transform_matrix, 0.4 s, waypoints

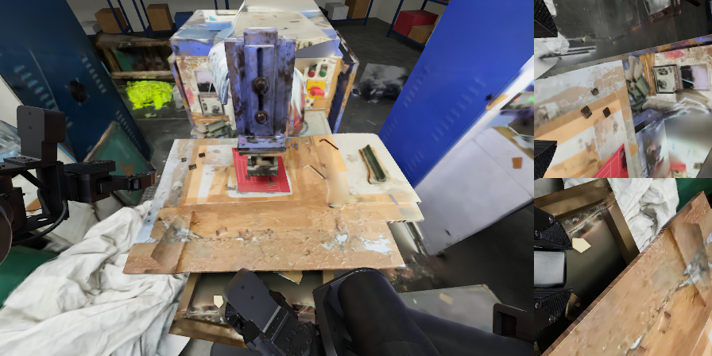R 225 91 -38, 40 51 -76, 78 -63 -1, 43. L 478 350 116, 78 -18 -60, -23 -97 -2, 105. Camera 151 30 482, 63 0 -78, 0 -100 0
right matrix: 0.479 0.780 0.403 0.225 0.590 -0.626 0.510 0.091 0.650 -0.006 -0.760 -0.038; gripper: 0.043
left matrix: 0.579 -0.232 0.782 0.478 -0.151 -0.973 -0.177 0.350 0.802 -0.015 -0.598 0.116; gripper: 0.105

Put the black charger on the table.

right matrix: 0.443 0.810 0.385 0.224 0.613 -0.587 0.529 0.092 0.654 0.002 -0.756 0.005; gripper: 0.000
